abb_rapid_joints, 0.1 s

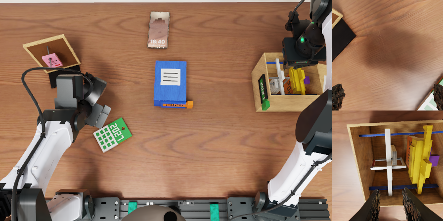R joints -12 117 114 -86 -1 -13, 387 -332 187, 2 0 -100, 1 -100 0, 25. L joints -2 74 37 -21 -1 27, 306 253 99, 51 3 -86, -39 -88 -26, 92. Camera 3 20 883, 34 0 -94, 0 -100 0
T_ROB_R: MoveAbsJ [-11.6,116.8,114.2,-86.0,-1.1,-13.0], vmax, fine, tool0;
T_ROB_R: g_MoveTo 24.9;
T_ROB_L: MoveAbsJ [-2.3,74.2,37.2,-21.0,-1.4,26.9], vmax, fine, tool0;
T_ROB_L: g_MoveTo 92.4;

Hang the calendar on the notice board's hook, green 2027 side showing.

T_ROB_R: g_MoveTo 24.8;
T_ROB_L: MoveAbsJ [-7.4,78.4,43.1,-30.8,-4.0,31.0], vmax, fine, tool0;
T_ROB_L: g_MoveTo 93.0;
